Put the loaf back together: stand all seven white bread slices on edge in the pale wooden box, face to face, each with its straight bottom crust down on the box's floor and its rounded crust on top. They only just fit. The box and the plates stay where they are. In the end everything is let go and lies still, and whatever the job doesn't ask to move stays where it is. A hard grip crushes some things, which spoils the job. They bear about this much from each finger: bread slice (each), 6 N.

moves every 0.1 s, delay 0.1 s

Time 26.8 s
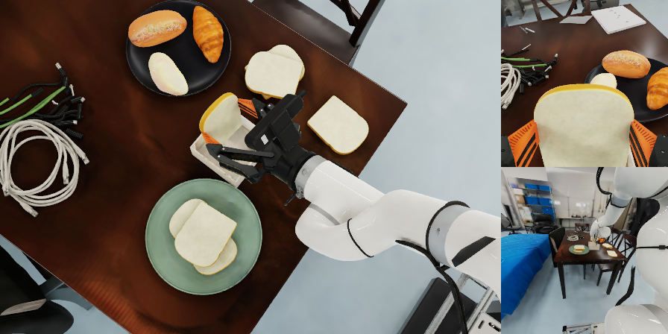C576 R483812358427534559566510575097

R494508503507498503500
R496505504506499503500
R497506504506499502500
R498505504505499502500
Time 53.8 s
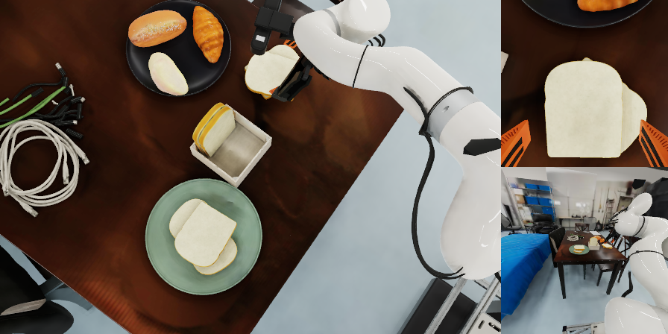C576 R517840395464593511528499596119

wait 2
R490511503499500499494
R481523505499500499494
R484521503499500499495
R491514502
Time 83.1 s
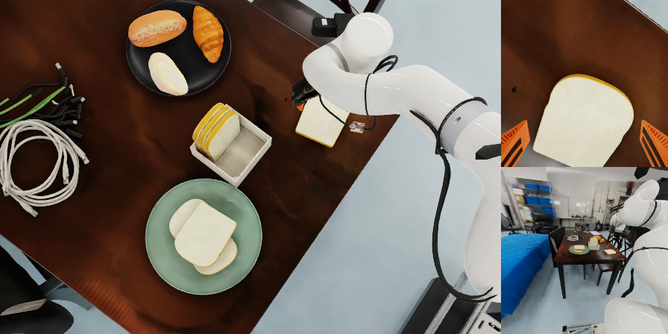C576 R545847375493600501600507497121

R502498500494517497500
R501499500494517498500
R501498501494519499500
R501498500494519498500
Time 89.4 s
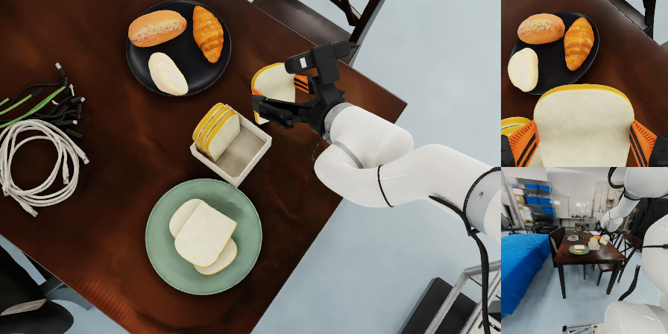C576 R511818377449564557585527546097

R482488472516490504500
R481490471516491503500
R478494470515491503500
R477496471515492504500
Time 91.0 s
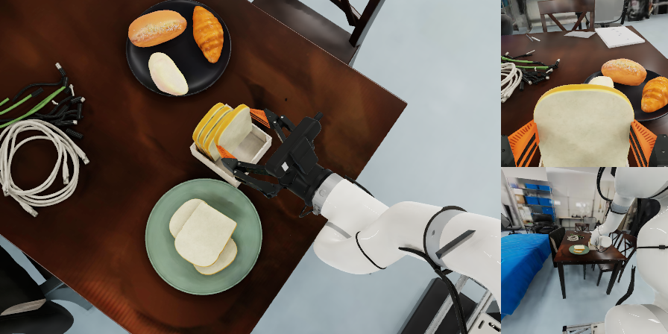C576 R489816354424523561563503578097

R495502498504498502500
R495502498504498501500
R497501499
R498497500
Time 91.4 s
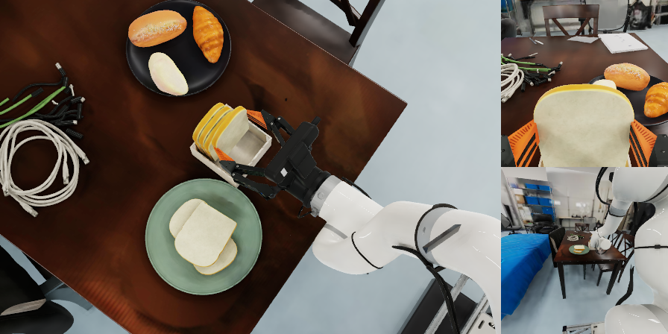C576 R488818353423519560562500579097

R498495500
R499496500
R499497499
R499497499
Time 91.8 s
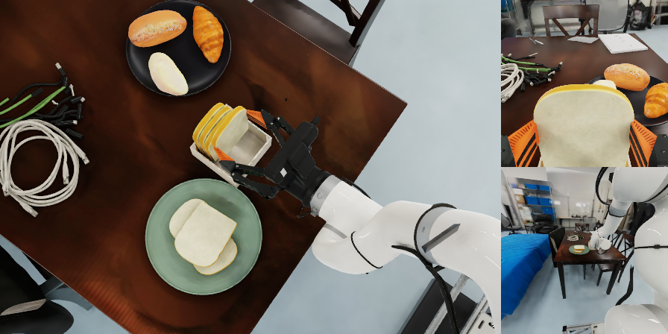C576 R488817353423519560562500579097

R499498499
hold
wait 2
R500514500
R499525501
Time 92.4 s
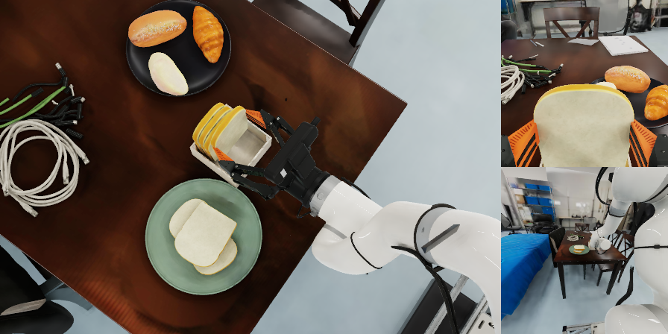C576 R487817353422518560561500579097

R500529501
R499522501
R499517502
R499514502
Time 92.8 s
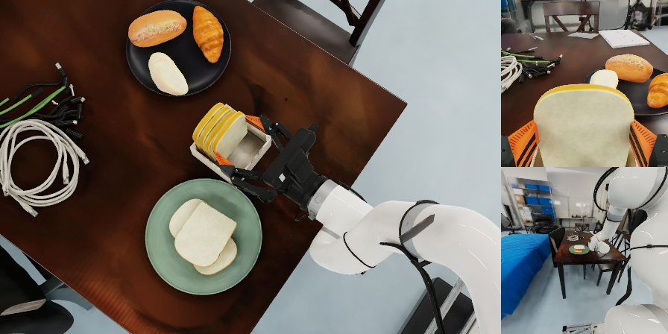C576 R487827353422518560561500579097

R499511502
R499509502
R499507502
R499505502
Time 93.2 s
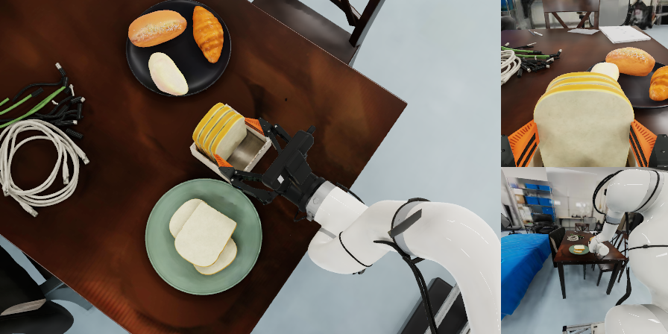C576 R487831354422518560561500579097

R499504502
R499504502
R499505502
R499504502
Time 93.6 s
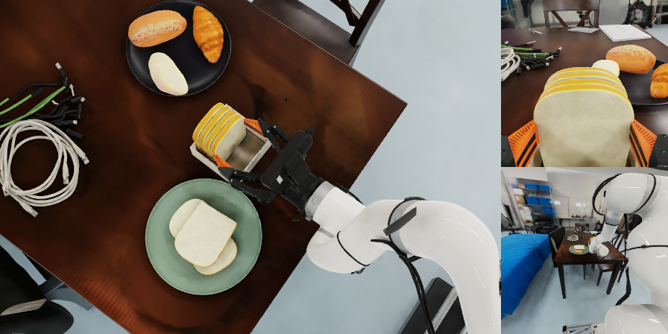C576 R486833354422518560561500579096

R499502501500500500506
R500501501500500500506
R500500501500500500522
R500500501500500500519
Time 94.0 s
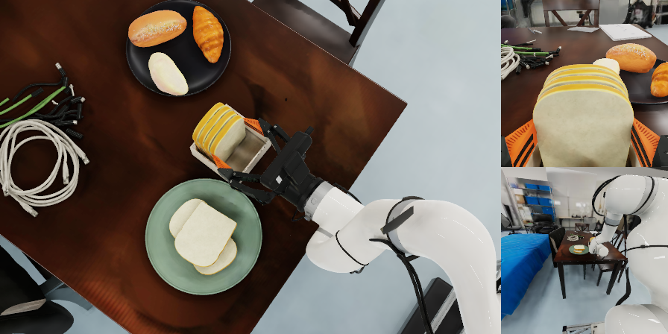C576 R486834354422518560561500579107

R500500501500500500512
hold
hold
hold
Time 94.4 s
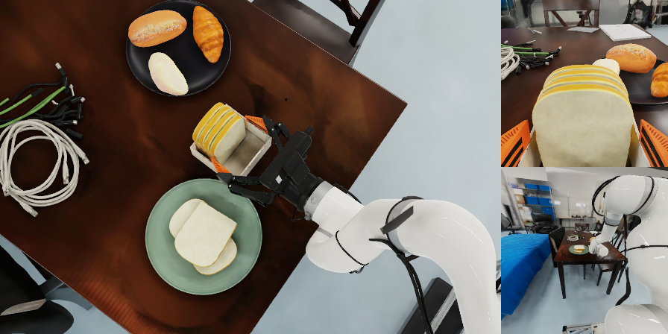C576 R486834354422518560561500579119

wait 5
R505498496
R511496492
R517489485503499495500
R521484481505498490500
R512476484506496487500
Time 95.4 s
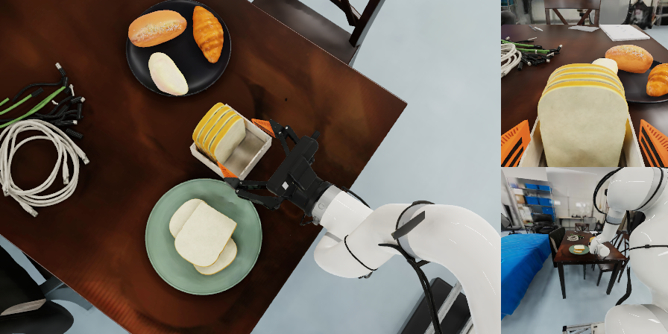C576 R491831351423520560560494580119

R501471487507494485500
R485467494508493485500
R474466500508493486500
R467474504507493487500
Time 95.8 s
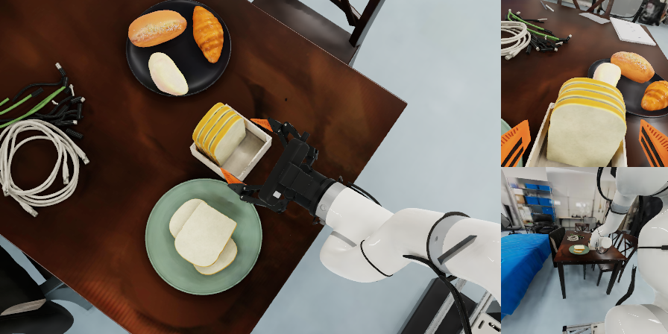C576 R490821347423531556550473582119

R464482506506493488500
R470491505504495491500
R469499504503495490500
R466506503502495487500
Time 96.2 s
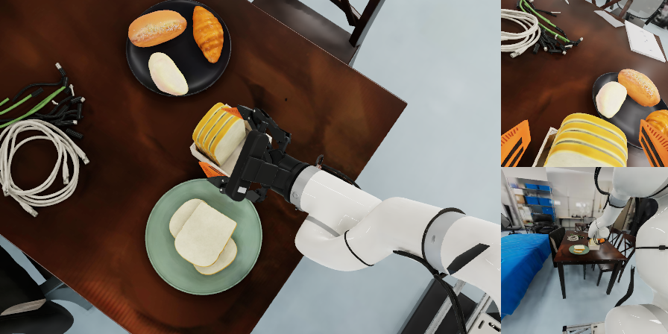C576 R477815349424539552537459584119

R469504503502495489500
R469507500501494489500
R468514498501493486500
R475510497501495490500
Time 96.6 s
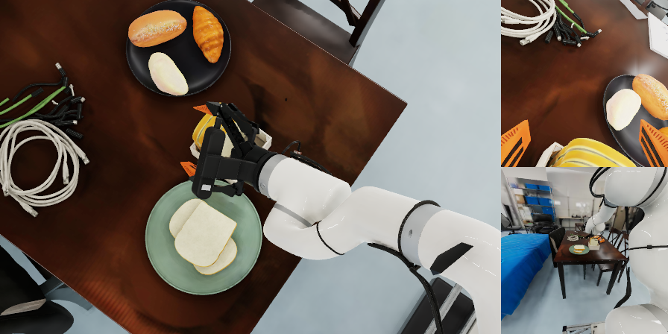C576 R465819350429552547522452585119

R480508493501495490500
R480514487501493486500
R482512481500491484500
R488509477500490484500
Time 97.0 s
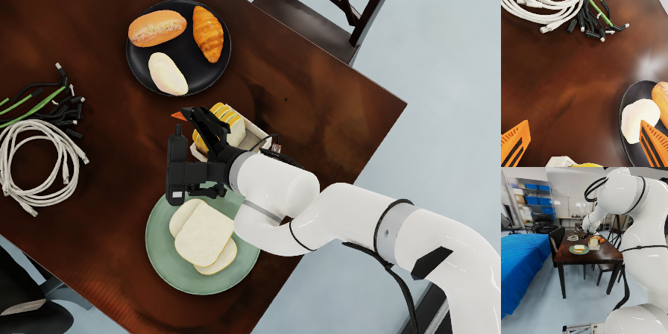C576 R458825347436564542504448585119

R494504474500490485500
R499505471499491484500
R504504469499490484500
R506502468499490485500
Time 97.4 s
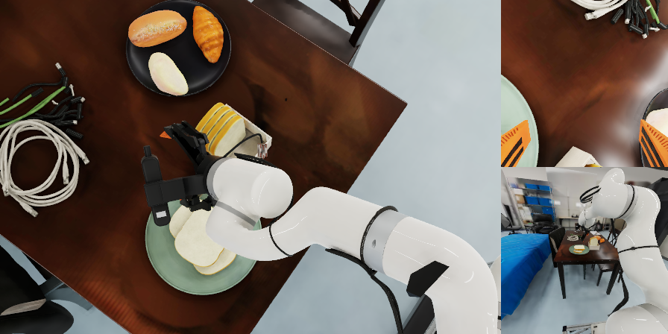C576 R457828336447578533479450584119

R509503468498490485500
R510504467498489485500
R511505467497490485500
R512505466497489485500
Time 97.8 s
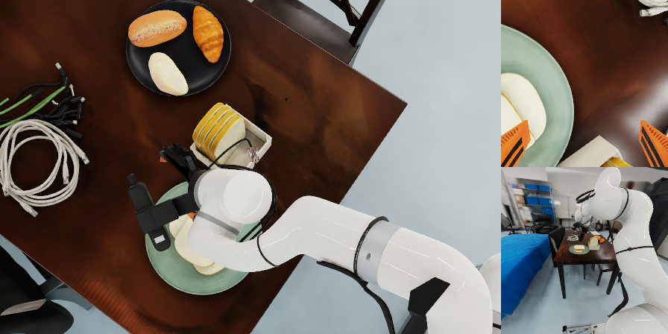C576 R462830324462589524457459580119

R513504467497489485500
R515503467497489486500
R515503468497488486500
R515502471497489486500
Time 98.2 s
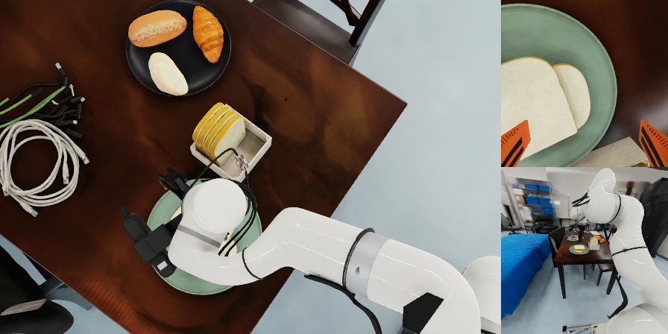C576 R468832311479596516436474573119

R508501482498493492500
R505501484498493493500
R508503483498493491500
R506504482498493492500
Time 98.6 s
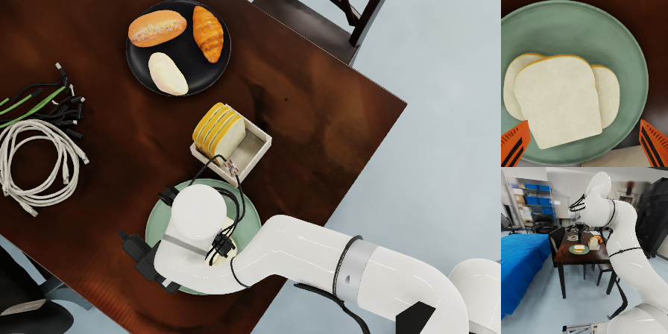C576 R472833303491599511425486565119

R505502488499495495500
R503502490499495496500
R502504490499495495500
R501504491499496495500
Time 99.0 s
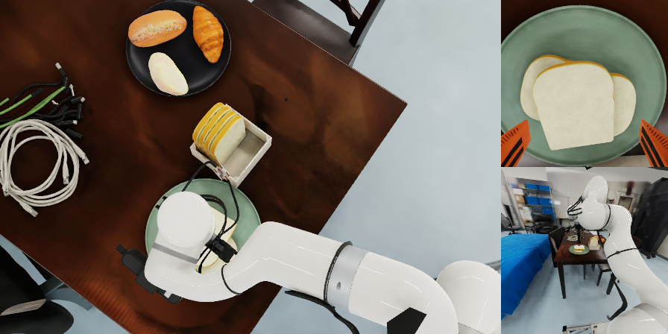C576 R474834299498600509419493559119

R501503492499496496500
R501502493499496497500
R501503493499496497500
R501503493499497497500
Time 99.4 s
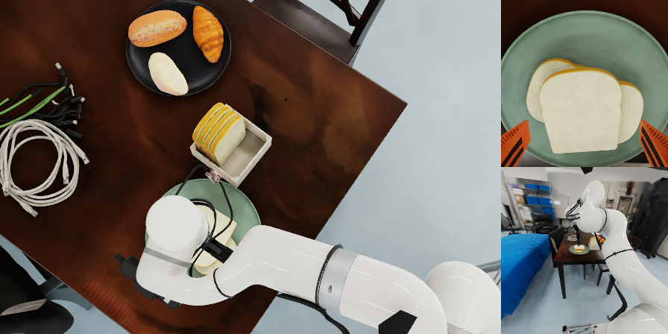C576 R474835297502600508416497555119

R501502493500498497500
R501501495
R501500496
R502500498
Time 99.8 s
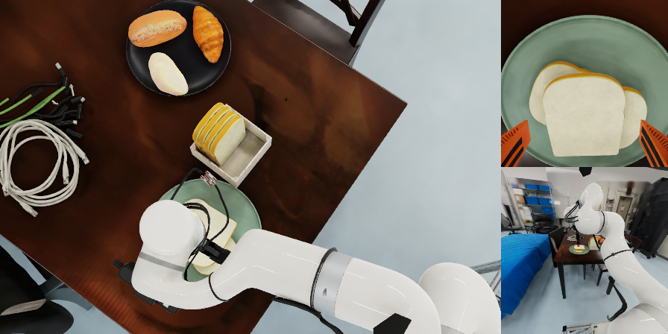C576 R474836296504600508415499553119

R502500498
R502500498
R501500498
hold
hold
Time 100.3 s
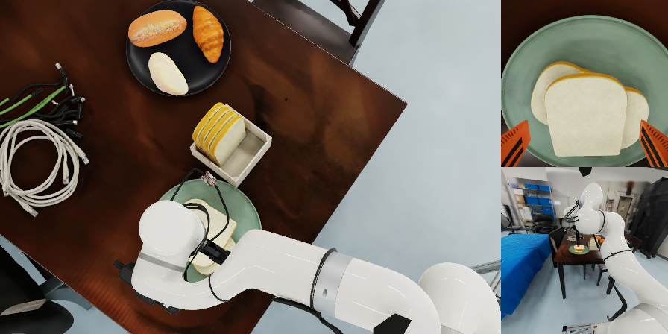C576 R474836295505600508415500553119

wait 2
R500511501499499500494
R499522502498499499494
R498525503498500500495
R498520503
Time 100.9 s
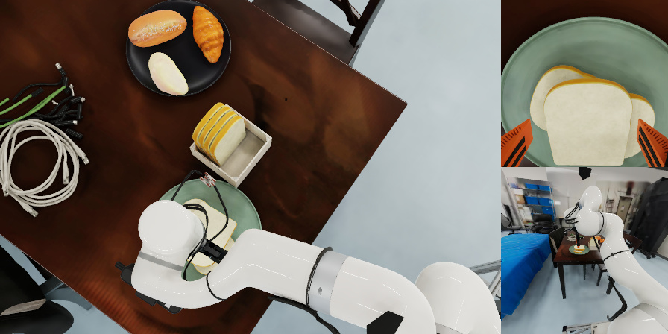C576 R475841295506600506414502552114

R498512502
R498508501
R497503502500500501481
R498501502500500501481
